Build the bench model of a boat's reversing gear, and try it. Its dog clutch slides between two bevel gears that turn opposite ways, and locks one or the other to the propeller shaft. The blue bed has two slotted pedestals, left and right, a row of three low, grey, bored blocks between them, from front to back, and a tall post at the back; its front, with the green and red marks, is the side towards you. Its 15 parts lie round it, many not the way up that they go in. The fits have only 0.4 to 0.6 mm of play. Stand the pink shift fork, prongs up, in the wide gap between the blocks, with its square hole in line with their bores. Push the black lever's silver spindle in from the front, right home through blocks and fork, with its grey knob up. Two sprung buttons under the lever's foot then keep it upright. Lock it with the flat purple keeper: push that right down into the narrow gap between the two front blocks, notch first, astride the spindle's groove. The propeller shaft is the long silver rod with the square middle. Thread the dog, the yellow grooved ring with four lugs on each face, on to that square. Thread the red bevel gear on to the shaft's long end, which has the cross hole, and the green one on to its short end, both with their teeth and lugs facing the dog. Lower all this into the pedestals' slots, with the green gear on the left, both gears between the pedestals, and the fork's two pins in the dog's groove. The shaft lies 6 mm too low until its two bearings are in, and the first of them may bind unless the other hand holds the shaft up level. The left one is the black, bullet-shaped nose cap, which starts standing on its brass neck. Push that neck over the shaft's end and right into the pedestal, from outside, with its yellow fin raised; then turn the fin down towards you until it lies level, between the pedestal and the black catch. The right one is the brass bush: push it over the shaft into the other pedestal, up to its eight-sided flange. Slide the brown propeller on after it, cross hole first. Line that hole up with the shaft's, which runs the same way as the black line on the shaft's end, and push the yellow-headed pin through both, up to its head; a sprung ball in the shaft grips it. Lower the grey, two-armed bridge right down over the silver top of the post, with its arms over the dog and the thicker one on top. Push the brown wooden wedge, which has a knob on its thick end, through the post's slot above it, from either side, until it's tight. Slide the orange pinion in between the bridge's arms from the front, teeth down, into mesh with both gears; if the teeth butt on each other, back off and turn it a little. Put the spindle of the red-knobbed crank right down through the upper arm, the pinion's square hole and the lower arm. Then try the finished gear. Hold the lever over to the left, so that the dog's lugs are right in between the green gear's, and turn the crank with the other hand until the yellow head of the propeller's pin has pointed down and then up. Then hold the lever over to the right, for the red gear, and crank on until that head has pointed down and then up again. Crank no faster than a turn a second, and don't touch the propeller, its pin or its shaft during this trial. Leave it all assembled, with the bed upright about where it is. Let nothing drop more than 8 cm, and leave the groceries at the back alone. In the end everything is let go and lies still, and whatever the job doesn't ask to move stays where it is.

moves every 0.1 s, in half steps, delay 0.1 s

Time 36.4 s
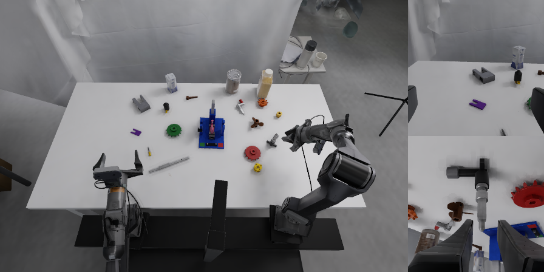C559 R591702375455581538443507418024 L428679341487507599599506513104

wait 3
R488510508501498502500
R477520517503494501500
R471534524503494503500
R471536527
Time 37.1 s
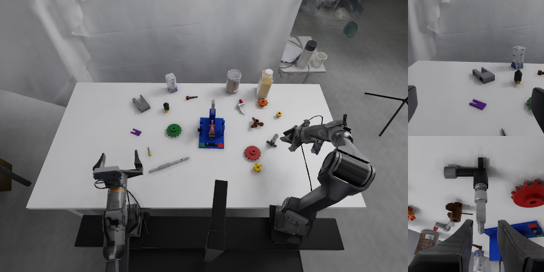C559 R589704376454580538443506418024 L428679341487507599599506513104

R476534524
R483524516
R486520513
R487518510
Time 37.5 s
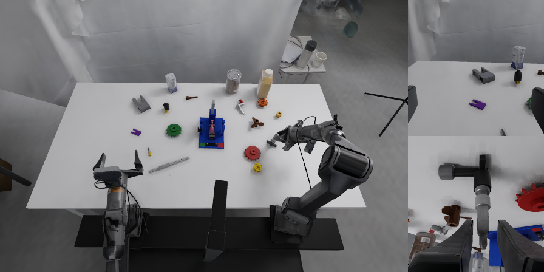C559 R586709379453580538444506417024 L428679341487507599599506513104

R487518510
R487516510
R491512509
R492512506
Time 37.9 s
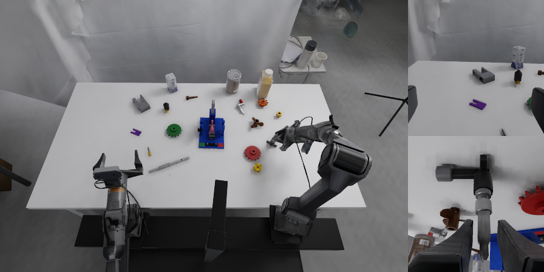C559 R584711381453580538444506417024 L428679341487507599599506513104

R492512506
R495510504500500500500
R499506503
hold
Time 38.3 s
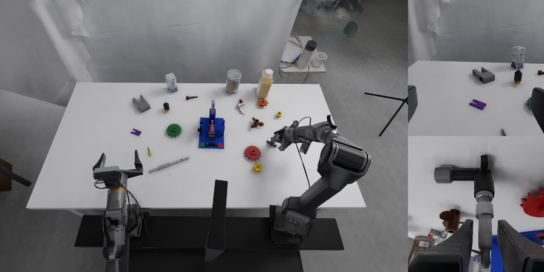C559 R583713382453579538443506418024 L428679341487507599599506513104

hold
hold
hold
R500502500500500500476
R500500500500500500476
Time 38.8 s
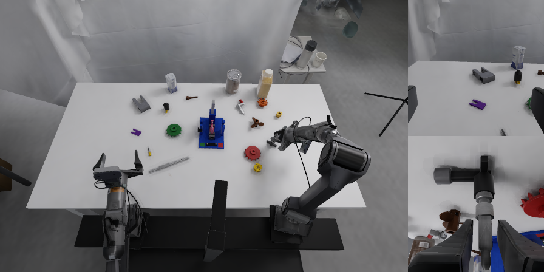C559 R583713382453579538443506418018 L428679341487507599599506513104

R500500500500500500489
R499502498500500500489
R499502498500500500489
hold
hold
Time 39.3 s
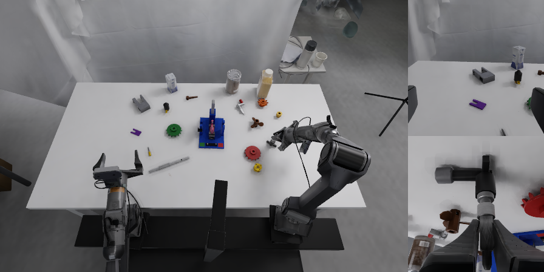C559 R583713382453579539444506418012 L428679341487507599599506513104

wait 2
R499480498502498499490
R497458499502496499490
R496448495502492495490
R494440496504490489490
R493462494508482479490 L506494504501504506460
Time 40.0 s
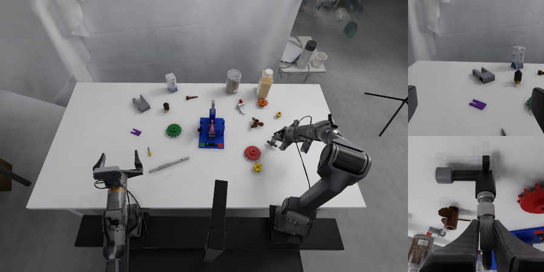C559 R583710381453580537445506417012 L428679341487507599599506513104

R495484489509474472490 L513488509502508514460
R498496490512470468490 L524478518504514527460
R500502491513468466490 L532468523503520536460
R501500493515466465490 L540464524506522541469
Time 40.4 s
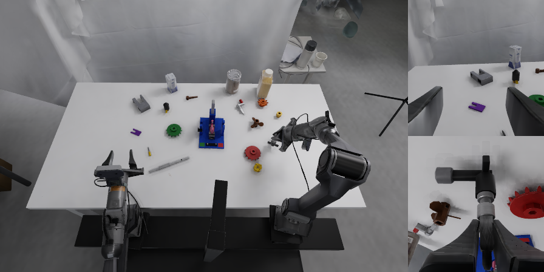C559 R581709378459585533457514411012 L430678343491506599599514508048

R502498495516466462490 L542462525508524545487
R503494497518464463490 L546464523509524544500
R506492499518464463490 L548466522509524544500
R506490504518464463490 L549468519509524544500
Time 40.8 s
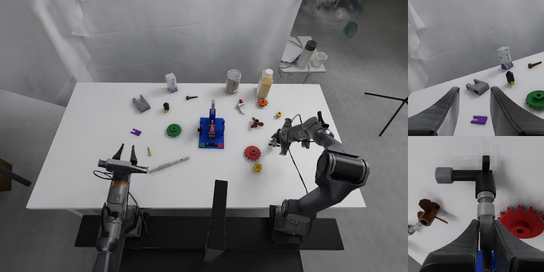C559 R580711375469590531478525406012 L436674347503503600592538496026

R507490506521464464490 L550472519511524543500
R506488508521464464490 L551476516511524543500
R504486509522464466490 L553478515511524543500
R502484514522464466490 L554480512511524543500
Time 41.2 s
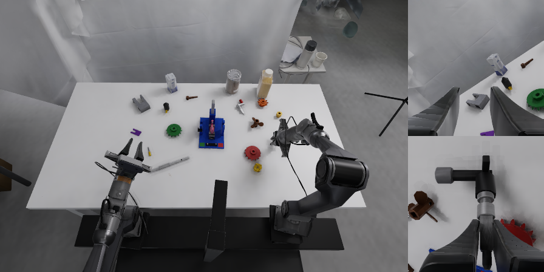C559 R581712374479592533502534406012 L444671350515502599579560487026

R500482515523462465490 L556482512510526541500
R499480518524462467490 L557486509512526541500
R498480519525462469490 L556490507512526541500
R495478522525462469490 L557494504512526541500
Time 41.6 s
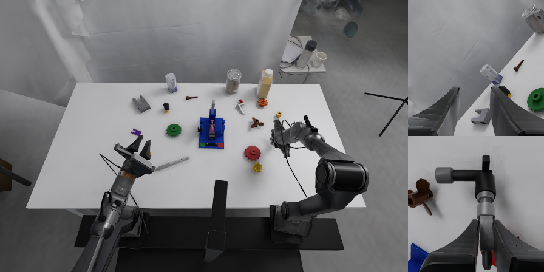C559 R580713374488592538530540413012 L453670351530502595557579480026

R493476523525460469490 L557496504512526541500
R491474524526462470490 L554498504513526538500
R490474522524466476490 L547500502512522532500
R490476520521472479490 L542500500510520526500
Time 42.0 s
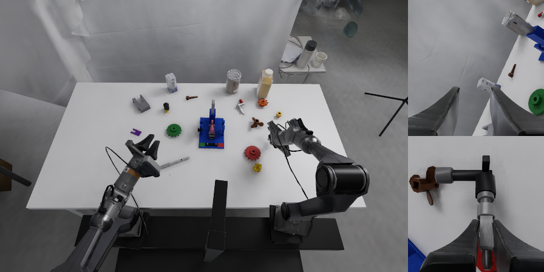C559 R579713375493590544549541424012 L461670352541505591538590478026

R493476519516480486490 L529496500508512516500
R493476519515484489490 L522496501506510513500
R493476519516484491490 L521498502505510511500
R493476519517484490490 L521500502504510509500
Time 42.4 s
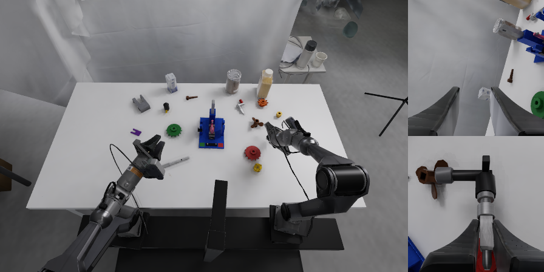C559 R577712376494588547559541431012 L465671352547507588525595479026

R492476517516484488490 L522498501505510511500
R490474518515484489490 L522498501505510511500
R490474518516484491490 L520498500505510511500
R494476516513490494490 L512496503503506505500
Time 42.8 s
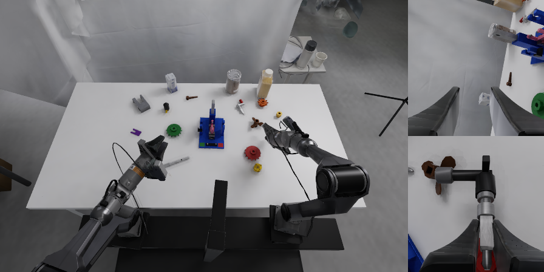C559 R576712377494586550567540438012 L468672351551509586516597480026

R497476517511492495490 L510494502
R498478514510494498490 L505494502
R498478514510496498490 L503494503
R498478514510496498490 L503494503
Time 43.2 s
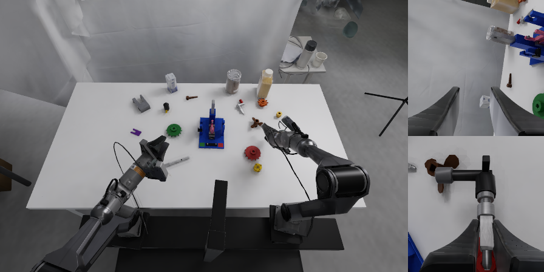C559 R576712377494586551569540440012 L469672351552509585514597481026

R499480512508498498490 L503494503
R501486511 L502496504
R500490509
R499492507
